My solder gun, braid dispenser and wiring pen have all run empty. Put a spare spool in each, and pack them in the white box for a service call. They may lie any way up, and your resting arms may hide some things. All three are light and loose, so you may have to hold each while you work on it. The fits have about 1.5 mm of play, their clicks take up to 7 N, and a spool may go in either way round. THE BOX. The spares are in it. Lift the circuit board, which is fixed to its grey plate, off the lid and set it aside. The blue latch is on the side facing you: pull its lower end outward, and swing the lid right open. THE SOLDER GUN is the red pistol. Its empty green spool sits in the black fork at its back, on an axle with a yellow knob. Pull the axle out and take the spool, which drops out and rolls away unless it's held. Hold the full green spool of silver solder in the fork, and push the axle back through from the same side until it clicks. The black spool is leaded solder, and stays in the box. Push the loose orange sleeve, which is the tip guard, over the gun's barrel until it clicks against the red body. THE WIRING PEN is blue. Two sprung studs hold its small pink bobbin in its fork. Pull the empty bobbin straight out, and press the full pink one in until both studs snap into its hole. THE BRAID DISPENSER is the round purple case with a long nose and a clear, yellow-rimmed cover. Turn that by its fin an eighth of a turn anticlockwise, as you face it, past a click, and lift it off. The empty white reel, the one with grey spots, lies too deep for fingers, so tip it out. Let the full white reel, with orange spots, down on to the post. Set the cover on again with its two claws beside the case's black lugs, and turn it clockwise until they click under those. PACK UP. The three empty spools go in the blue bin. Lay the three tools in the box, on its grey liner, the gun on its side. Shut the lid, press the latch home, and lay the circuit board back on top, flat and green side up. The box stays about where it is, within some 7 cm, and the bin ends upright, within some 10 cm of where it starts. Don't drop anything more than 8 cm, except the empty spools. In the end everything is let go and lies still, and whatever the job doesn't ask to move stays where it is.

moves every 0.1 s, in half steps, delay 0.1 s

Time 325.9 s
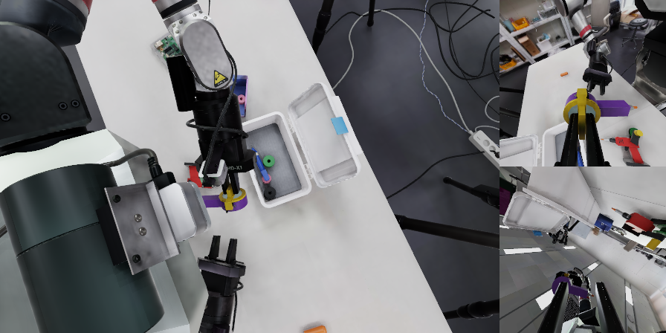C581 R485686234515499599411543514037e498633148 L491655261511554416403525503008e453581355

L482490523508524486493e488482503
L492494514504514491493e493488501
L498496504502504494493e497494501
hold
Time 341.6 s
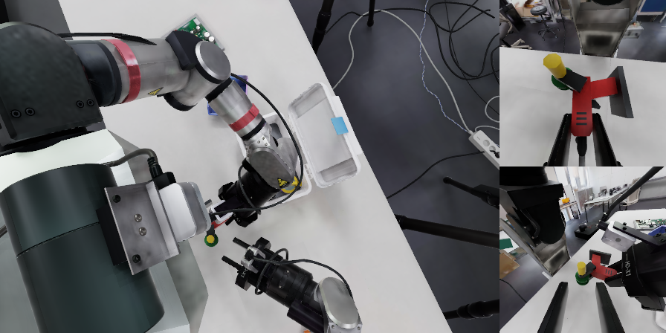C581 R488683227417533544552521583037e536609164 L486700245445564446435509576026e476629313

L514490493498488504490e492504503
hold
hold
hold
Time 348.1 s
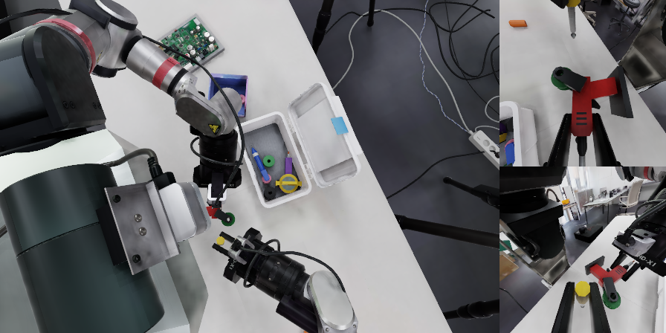C581 R482673234417533544552520583018e537605162 L479696261491573432401488501026e432630335

hold
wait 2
L499500497502498501490e496502498
L501500492502490501490e484506491
L504498484502480501490e468512482
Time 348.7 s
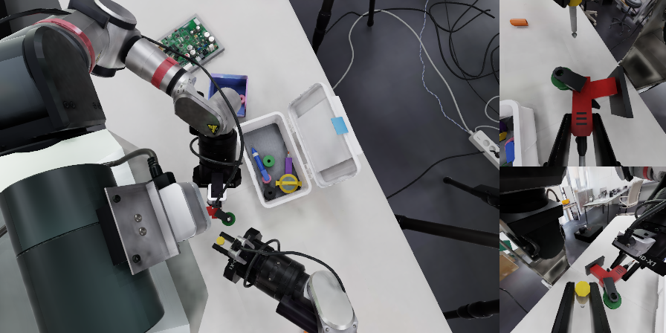C581 R482673234417533544552520583018e537605162 L479696260492573433401488499026e431630334

L508496482503468503490e453518472
L513492484503458503490e440520462
L519488491503450503490e430516455
L523486501503442503490e422512448
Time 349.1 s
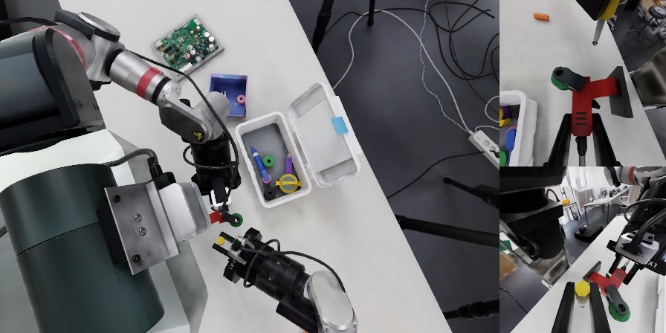C581 R482673234417533544552520583018e537605162 L481695258507575435405486474026e421633328

L527482518506434502490e420506442
L526480537505430504490e419498440
L523478553505430504490e424492439
L516480565506434502490e429486442
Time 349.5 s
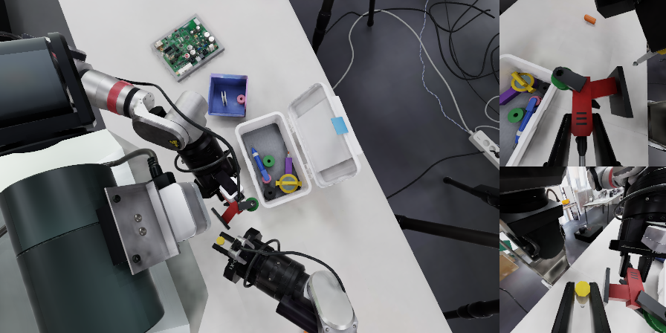C581 R482673234417533544552520583018e537605162 L487692263534578448428486432026e405634317

L507480570506440500490e438482447
L500482567506448500490e450482455
L499486554504460502490e465486465
L499492534504476502490e481492479
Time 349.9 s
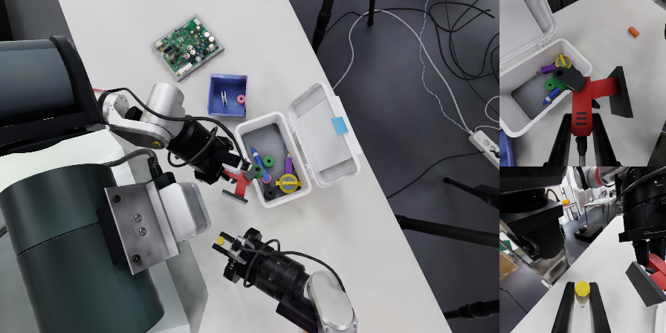C581 R482673234417533544552520583018e537605162 L488687278551580470464488407026e393631307

L500496515503490499490e493496491
hold
hold
hold
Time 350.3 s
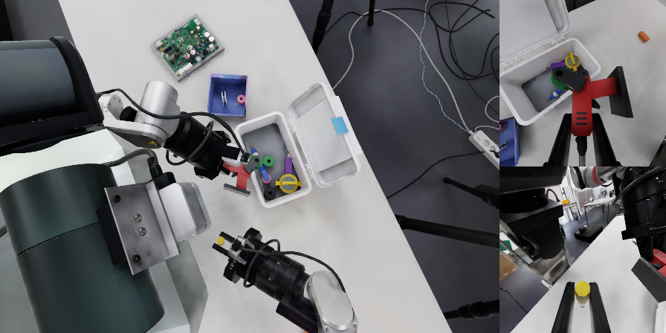C581 R482673234417533544552520583018e537605162 L488687279553581473468489406026e391630305

hold
L499502508499496502490e500500500
L496508524498484504490e495494502
L489518547498472506490e487486505
L480526568500462506490e479478508
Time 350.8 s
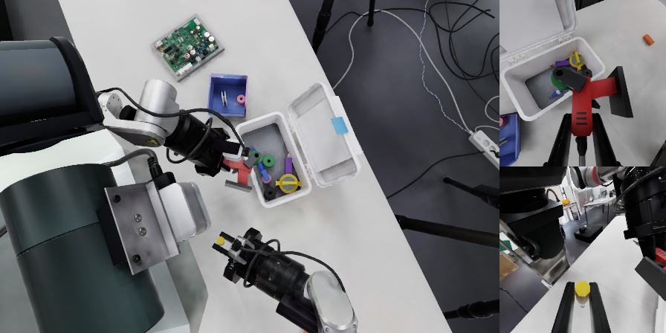C581 R482673234417533544552520583018e537605162 L488688283554581476476488404026e390629305

L474528582497454507490e475472509
L468526591498452506490e474468511
L464522595498452504490e473466512
L460518589497454501490e474464511
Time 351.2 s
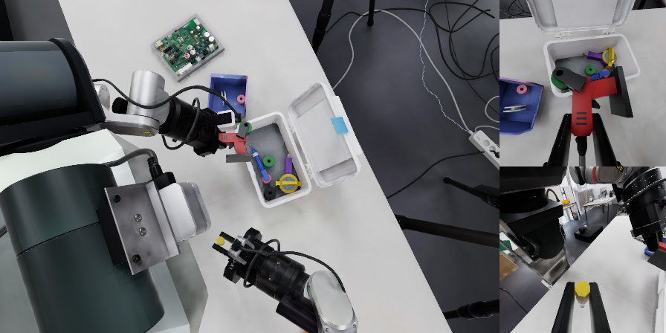C581 R482673234417533544552520583018e537605162 L482693303556583495515484402026e385623307

L462512584498458499490e476466510
L466508570498466499490e482472507
L474504552499476497490e486478507
L482502532501486498490e491486505
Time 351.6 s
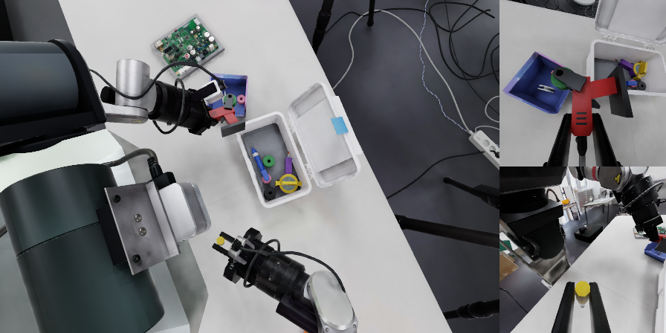C581 R482673234417533544552520583018e537605162 L475695317557582508540482410026e381617308

L492502514e497494503
L498500504
hold
hold
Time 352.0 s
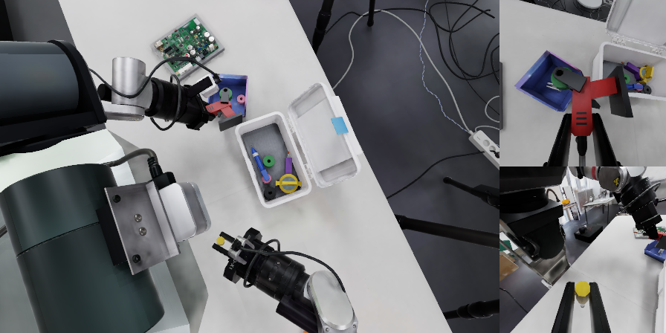C581 R482673234417533544552520583018e537605162 L474695319557582510542482411026e381614313

hold
L500492504484500502490
L500484504466500503490
L504478510462502501490
L502480512462502503490
L503482514464502504490
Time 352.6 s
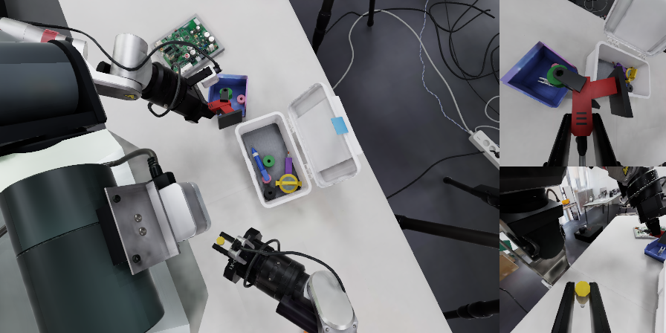C581 R482673234417533544552520583018e537605162 L474691319555582487543458420026e387603330

L501484507466504503490
L500492511480502502490
L493500517489500506490
L499494508483500504490e498502499
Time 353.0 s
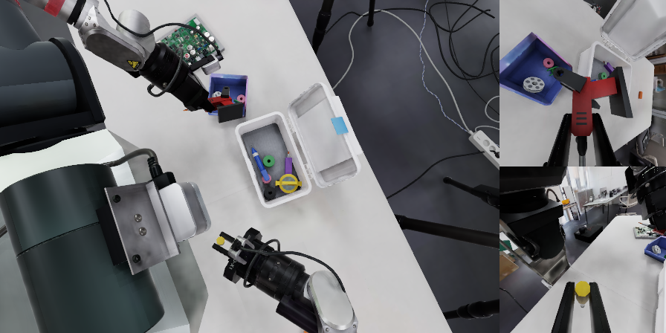C581 R482673234417533544552520583018e537605162 L474689321554579471543445428026e398592345

L503488514472500504490e452548460
L503482512458496502490e454564455
L507480520459494500490
L507486518468496499490
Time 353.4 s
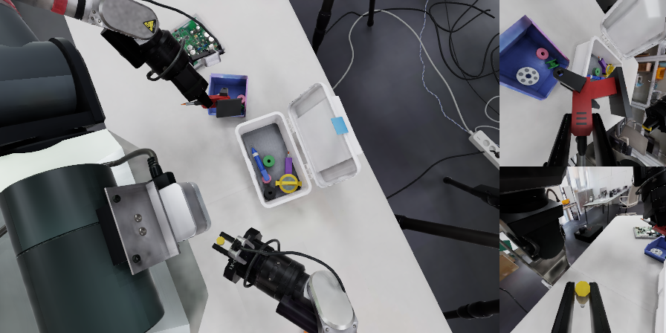C581 R482673234417533544552520583018e537605162 L474687323551572452544431443026e396597342

L509490515476498501490
L507492509480500502490
L506494507483500499490
L504496506483500499490
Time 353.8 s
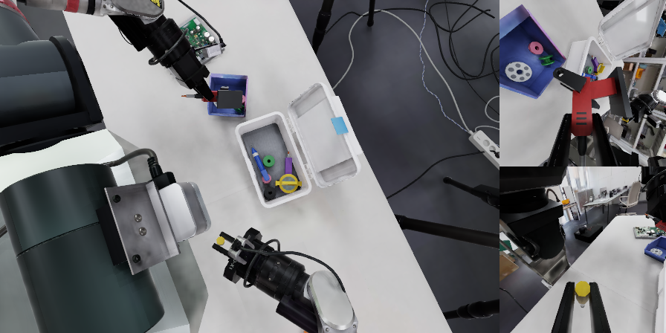C581 R482673234417533544552520583018e537605162 L475685325551564442545423455026e398603341

L504496506482500501490
L506496507485500500490
L504496506485500500490
L504496506485498500490
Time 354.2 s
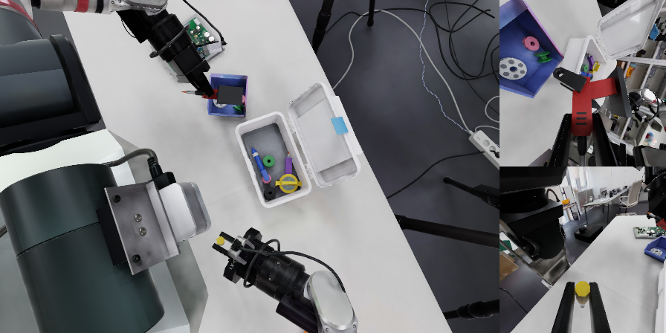C581 R482673234417533544552520583018e537605162 L475684327550557435546419464026e401607341

L505496504489498500490
L503496503489500500490
L503496503487500501490
L504496506485500500490
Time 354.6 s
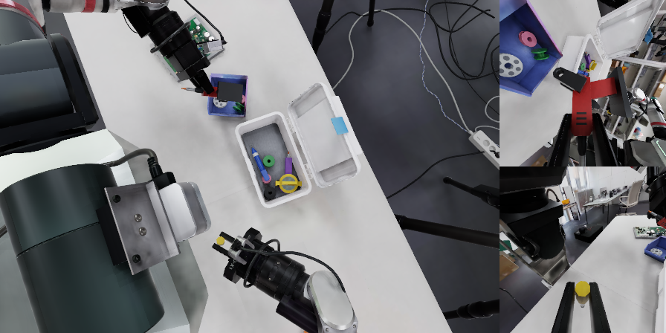C581 R482673234417533544552520583018e537605162 L475684328550553431547417470026e404609342

L504496506485500500490
L506496507485500500490
L505496504487500499490
L504498500494500500490
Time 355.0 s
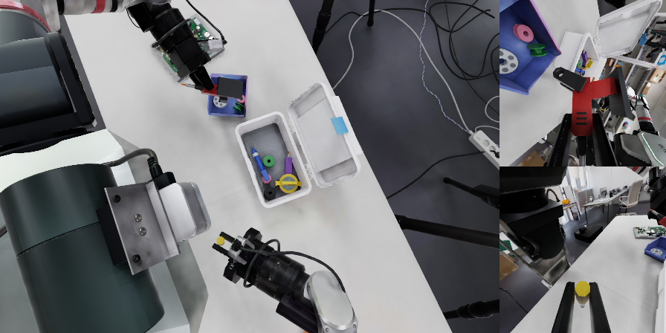C581 R482673234417533544552520583018e537605162 L475683330550545426547414480026e408613342

hold
hold
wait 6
L499502497501502498490e500502500
L496512490506508496490e499504497
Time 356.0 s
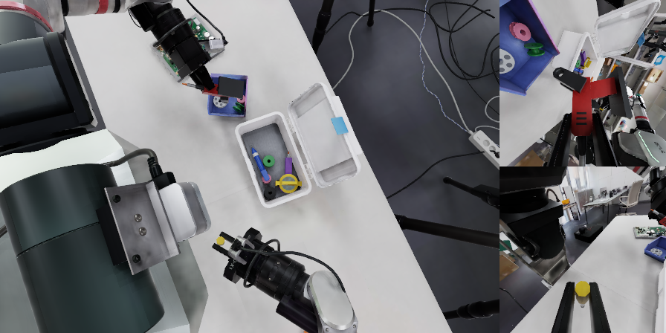C581 R482673234417533544552520583018e537605162 L475683329550544425547414480026e409614342

L488524477512516492490e498506495
L482532466518522488490e497510492
L477540458522528483490e494512489
L471548451524536480490e495516487
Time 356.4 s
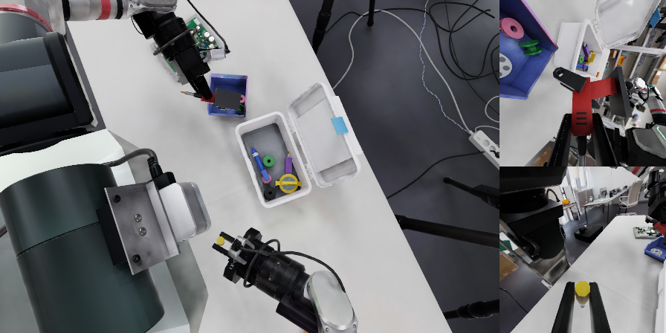C581 R482673234417533544552520583018e537605162 L472689323542549424534414463026e409616340

L469552446526542474490e497518486
L472552443528546469490e496518483
L470552442529552467490e495520481
L468552441529554462490e493520480
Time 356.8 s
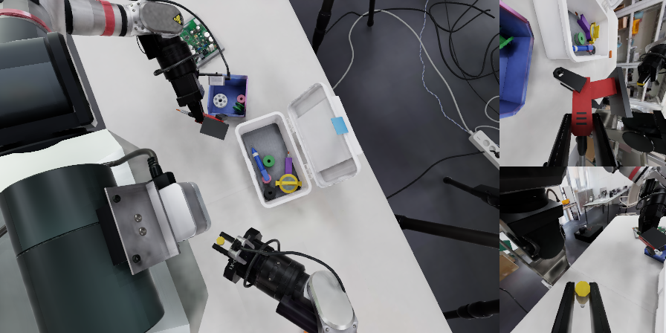C581 R482673234417533544552520583018e537605162 L467699313529557423503419442026e408619337

L475548442529556458490e493520480
L477546442527558457490e494520478
L484542445525558456490e494520478
L490536448524558454490e494518478
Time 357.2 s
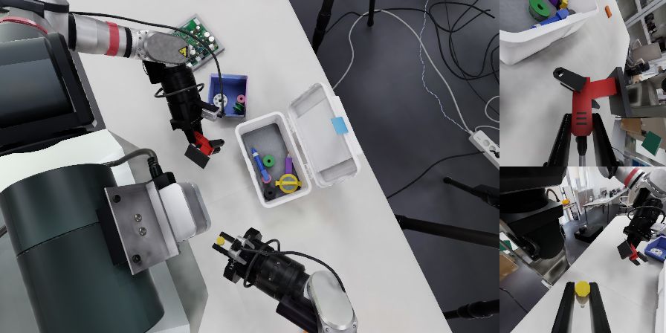C581 R482673234417533544552520583018e537605162 L462710299515567427446443437026e407624333

L496530453522556453490e494516478
L501526457521552457490e494516478
L504520460517548459490e495514481
L509516465516542461490e494512482
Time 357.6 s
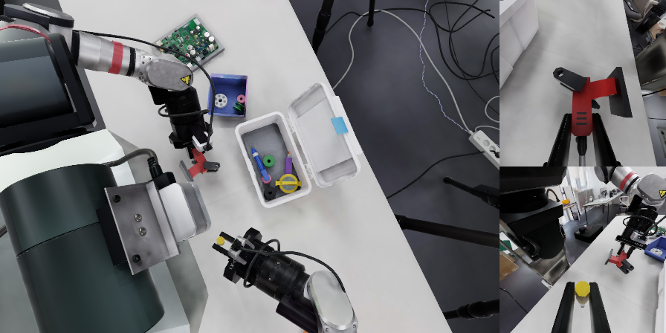C581 R482673234417533544552520583018e537605162 L462715290510573433411476460026e406627328

L508512471514536467490e494510484
L508508475511530474490e495508487
L507506483509520480490e498506490
L504502491505512489490e496502494
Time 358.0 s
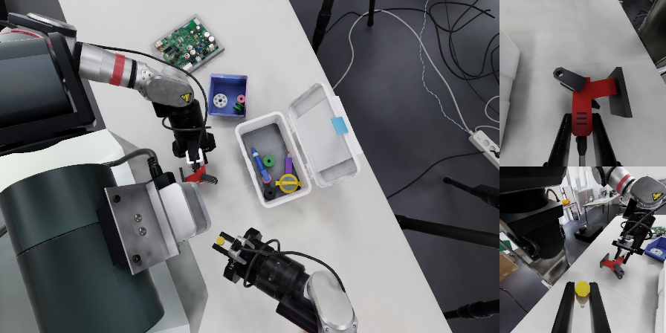C581 R482673234417533544552520583018e537605162 L465717285512577437402498480026e406629326

L498502495502504496490e497500497
hold
hold
hold
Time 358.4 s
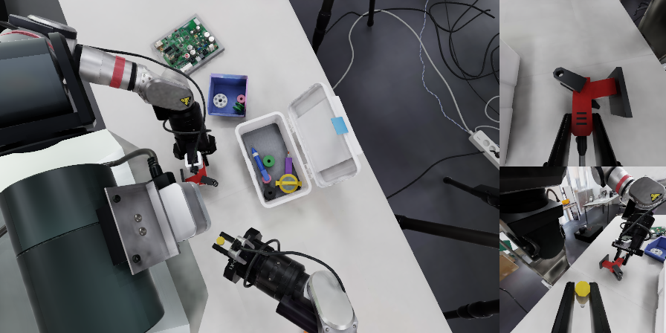C581 R482673234417533544552520583018e537605162 L465717285512577437402500482026e406629325

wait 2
L499508502
L500514500
L501518498
L504518500
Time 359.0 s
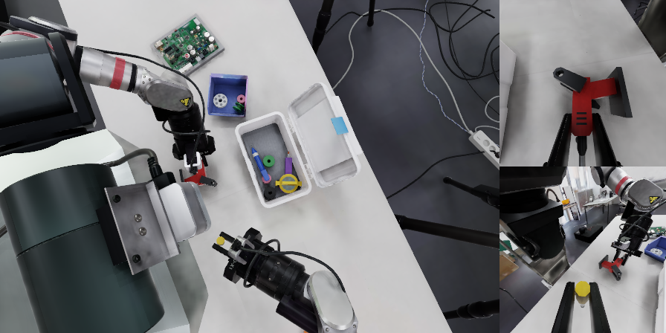C581 R482673234417533544552520583018e537605162 L464720285512577437402500482026e406630324

L504518502
L504518500498500499490
L503512499
L503508499
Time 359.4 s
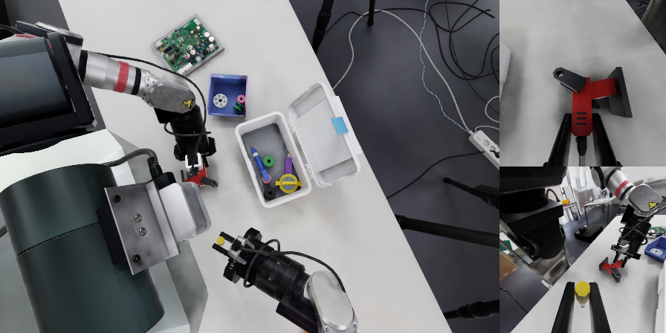C581 R482673234417533544552520583018e537605162 L464723285512577437402500482026e408632323

L504506500
L504508500
L504504502500500500514
L502500501500500500514
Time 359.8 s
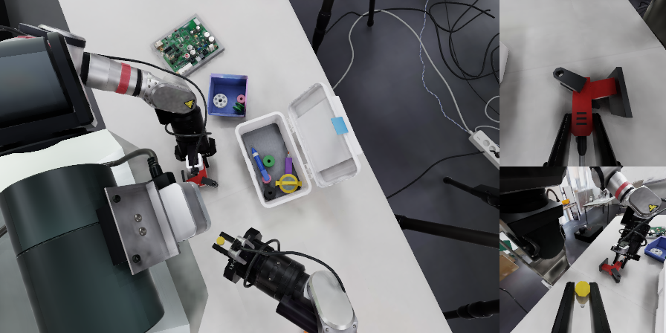C581 R482673234417533544552520583018e537605162 L464724285512576437402500482027e408633323

L502500501502500501512
hold
hold
L501502503
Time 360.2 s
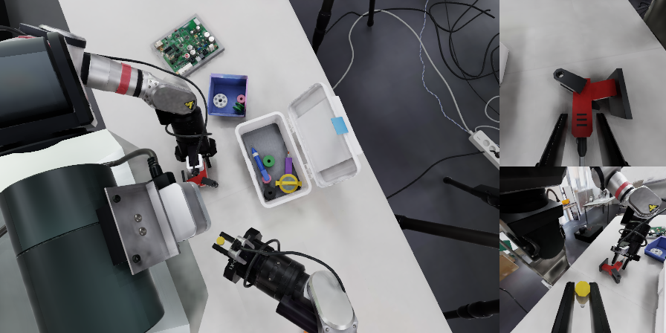C581 R482673234417533544552520583018e537605162 L464724284511577437402500482038e408632323

hold
L500492504
L500482506
L497478507
L496478509
